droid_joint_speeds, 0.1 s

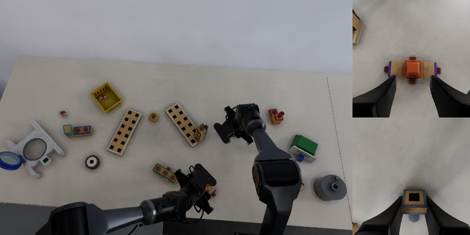R joints 9 125 -84 -2 52 -114, 423 -257 20, 3 -7 -100, 85 53 -1, 31. L joints -70 111 -68 32 26 -50, 193 -117 82, 36 -37 -85, -73 -68 -1, 49. Camera 71 -36 966, 39 2 -92, 6 -100 0

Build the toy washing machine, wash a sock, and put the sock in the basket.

[-0.03, -0.19, -0.10, 0.08, 0.28, 0.22, 1.00, 0.00, 0.00, 0.00, 0.00, 0.00, 0.00, 0.50]
